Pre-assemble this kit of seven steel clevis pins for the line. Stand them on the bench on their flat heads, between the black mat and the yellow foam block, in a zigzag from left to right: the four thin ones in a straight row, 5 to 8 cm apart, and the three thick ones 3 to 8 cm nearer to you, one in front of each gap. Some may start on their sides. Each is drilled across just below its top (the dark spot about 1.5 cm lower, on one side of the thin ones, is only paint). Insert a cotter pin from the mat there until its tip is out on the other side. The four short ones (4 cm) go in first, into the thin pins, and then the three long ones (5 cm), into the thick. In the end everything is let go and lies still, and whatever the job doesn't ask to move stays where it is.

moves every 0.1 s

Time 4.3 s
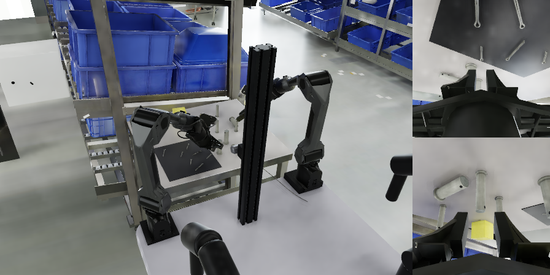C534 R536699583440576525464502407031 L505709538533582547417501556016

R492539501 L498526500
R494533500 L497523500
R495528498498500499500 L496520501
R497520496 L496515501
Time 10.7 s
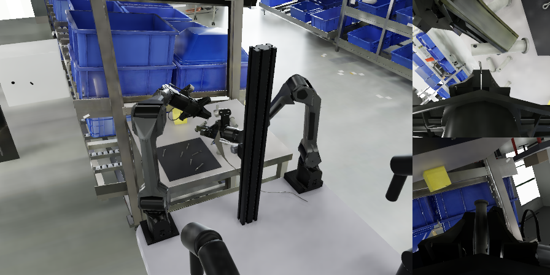C534 R493687544425521562434465433013 L503681558570562535429566524001

L502495500
L501497499
hold
hold
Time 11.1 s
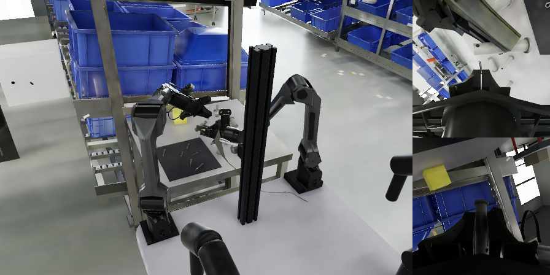C534 R493686544425521563434465433013 L504680558571562535430566525001

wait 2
R501501501 L500500499
R501501502 L500500498499501500500
R501501503 L499499495498502501500
R502501505500501499500 L498499492497502502500
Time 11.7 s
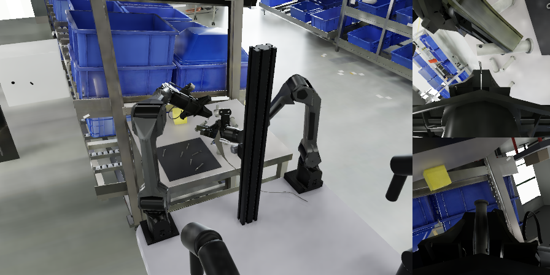C534 R493686545425521563434465433013 L504679557571562533430567526001

R502500505 L497500493497502502500
R501501503 L497501494497501502500
R501501502 L497501497
L497502499
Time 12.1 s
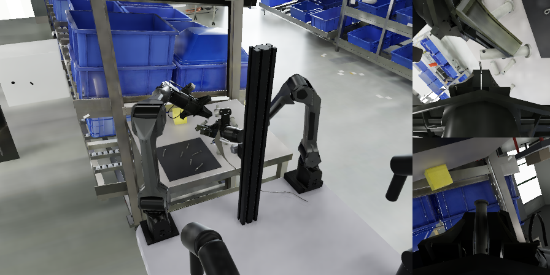C534 R493686545426521563434465434013 L504678555571563531430566526001

L497502500
L497502500
L497502500
L498502500
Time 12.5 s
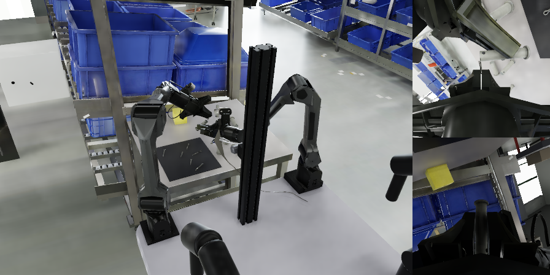C534 R493686546426521564433465434013 L504679555571564531430566526001

L498502500
L498501500
hold
hold
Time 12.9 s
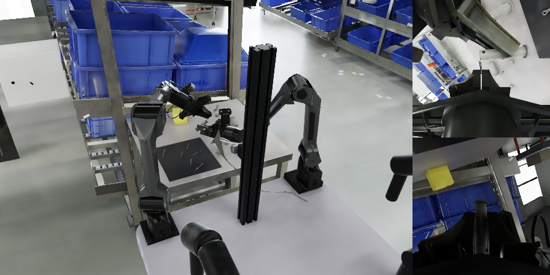C534 R493687546426521564433465434013 L503679555571564531429566525001

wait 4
L500502500
L500503500
L500503500
L500503500
L500503500
L500503500
L500502501
hold
hold
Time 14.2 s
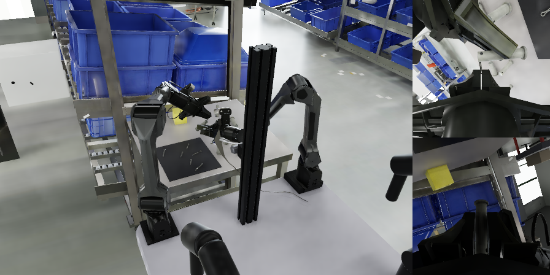C534 R493687546426521564434465434013 L503679555571564530429566526001

hold
R501500505500502500490
R503500509500503500490
R503499508
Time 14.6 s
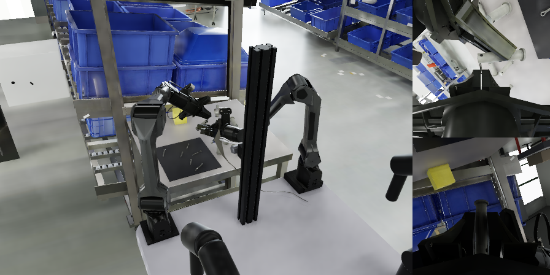C534 R494687547426521564433466434013 L503679555571564531429566526001

R502499505
R501500504
R501500504
R501500504
R501500504
R501500503
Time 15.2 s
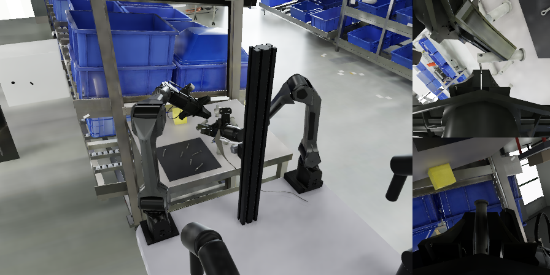C534 R494686547427521565433466435013 L503679556571564531429566525001

R501500503
R501499503
R501499502
R501500502
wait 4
L501500500
L502501501
L502501501
hold
R496499494
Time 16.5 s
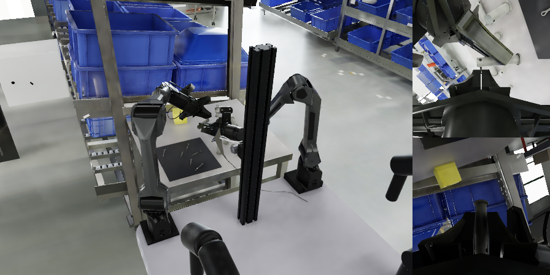C534 R495687549429522567431465437013 L503680556571564531429566525001

R496499494
R496499494
R497499494
R497499495
R498499497
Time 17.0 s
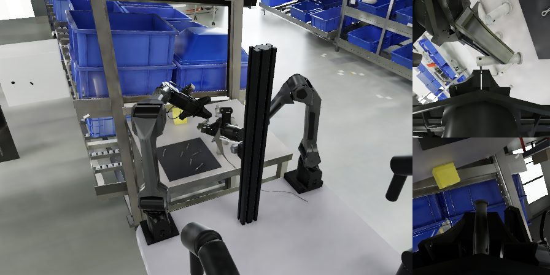C534 R495687548428521566431465437013 L503680556571564530429566525001

R498499498
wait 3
L500500499
L499500497
L498500494
L497500492
L496500489
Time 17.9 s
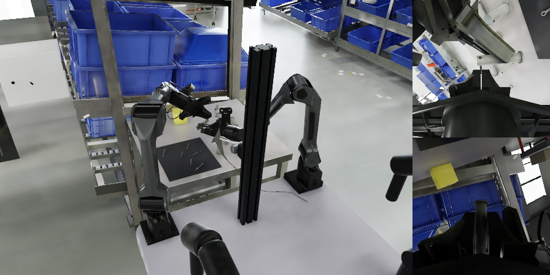C534 R494686548427521565432465436013 L503680555571564531429566526001

L495500487
L496501489
L497501491
L498501493
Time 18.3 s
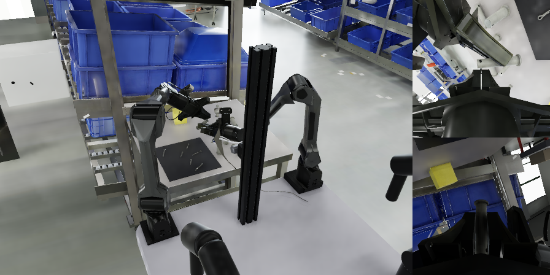C534 R494686548427521565432465435013 L502679553570564531429565526001

L498501494
L498502495
L499502495
L499502496
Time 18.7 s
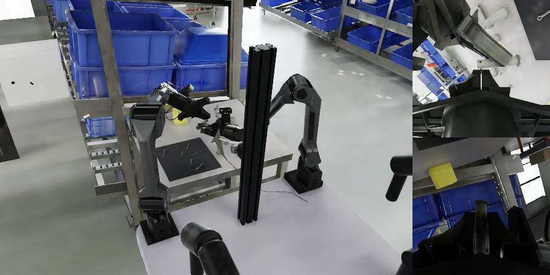C534 R494686548427521565432465435013 L502679553570564531429565526001

L499501496
L499501497
L500501497
L500501498
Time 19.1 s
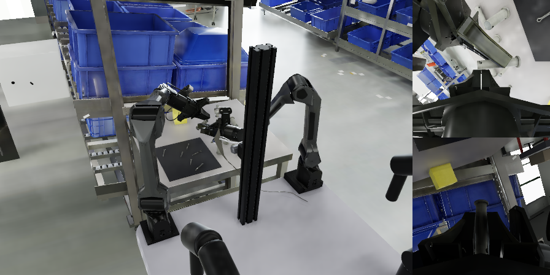C534 R494686548427521565432465435013 L502679552570564531429566526001

hold
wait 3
L500501499500501500508
L500501499500501500508
L500500500500501500506
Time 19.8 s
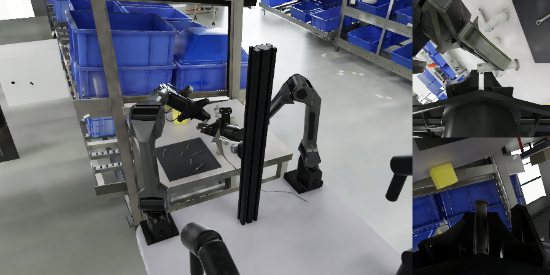C534 R494686548427521565432465436013 L502680551571564531429566526008

hold
hold
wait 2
L499498501
L499498502
